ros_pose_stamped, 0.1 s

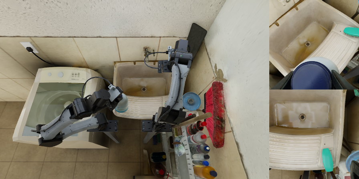R 276 -233 487, 44 1 -90, 1 -100 -1, 98. L 119 62 436, 60 -54 -60, -73 -68 -12, 44. Camera -199 -30 1139, 46 0 -89, 0 -100 1
right_pose: {position: {x: 0.2758, y: -0.2329, z: 0.4872}, orientation: {x: -0.974, y: -0.004, z: -0.228, w: 0.006}}
right_gripper: {position: 0.0982}
left_pose: {position: {x: 0.1193, y: 0.0622, z: 0.4360}, orientation: {x: 0.809, y: -0.380, z: 0.430, w: 0.130}}
left_gripper: {position: 0.0442}

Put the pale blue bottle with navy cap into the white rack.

left_pose: {position: {x: 0.0896, y: 0.0305, z: 0.4334}, orientation: {x: 0.742, y: -0.488, z: 0.420, w: 0.187}}
left_gripper: {position: 0.0003}
